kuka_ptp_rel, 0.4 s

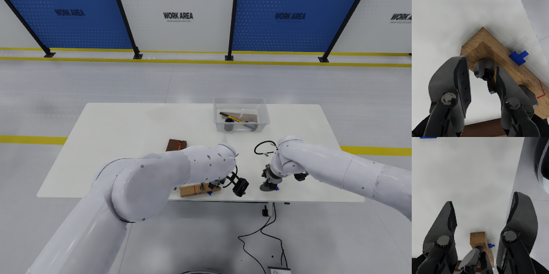R joints 13 -50 -33 -86 156 38 -45, 430 -224 89, 0 7 -100, -100 -2 -1, 53. L joints -12 -106 59 -54 20 -44 -17, 437 -20 46, 1 0 -100, -85 53 -1, 25. Camera 174 14 808, 56 2 -83, 3 -100 -1

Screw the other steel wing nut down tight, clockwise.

R: GRIP(54.0)
L: PTP_REL {A1 -0.84, A2 -0.63, A3 1.80, A4 -0.88, A5 43.95, A6 3.93, A7 32.85}
L: GRIP(24.1)
